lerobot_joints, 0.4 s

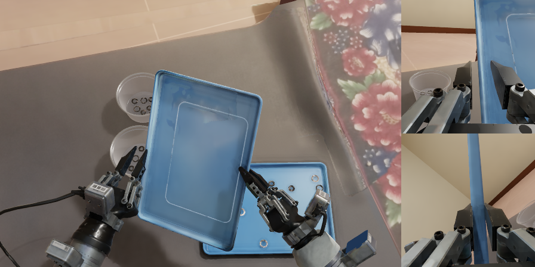R joints -93 73 17 106 59 10 -34, 391 -61 238, 83 51 22, 49 -47 -74, 14. L joints 83 -52 -15 -109 -37 -11 10, 466 119 220, 84 -54 -3, -53 -83 16, 21. Camera 102 71 1034, 42 -8 -90, -18 -98 0
{"right_j1.pos": -93.3, "right_j2.pos": 72.5, "right_j3.pos": 16.7, "right_j4.pos": 106.4, "right_j5.pos": 59.0, "right_j6.pos": 10.1, "right_j7.pos": -33.5, "right_grip.pos": 14, "left_j1.pos": 83.3, "left_j2.pos": -51.7, "left_j3.pos": -14.9, "left_j4.pos": -108.8, "left_j5.pos": -36.8, "left_j6.pos": -10.8, "left_j7.pos": 10.1, "left_grip.pos": 21}

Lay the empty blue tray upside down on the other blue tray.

{"right_j1.pos": -95.8, "right_j2.pos": 65.6, "right_j3.pos": 18.5, "right_j4.pos": 115.1, "right_j5.pos": 38.8, "right_j6.pos": 14.9, "right_j7.pos": -23.6, "right_grip.pos": 0, "left_j1.pos": 77.2, "left_j2.pos": -43.9, "left_j3.pos": -16.0, "left_j4.pos": -104.9, "left_j5.pos": -41.8, "left_j6.pos": -6.8, "left_j7.pos": 23.1, "left_grip.pos": 14}
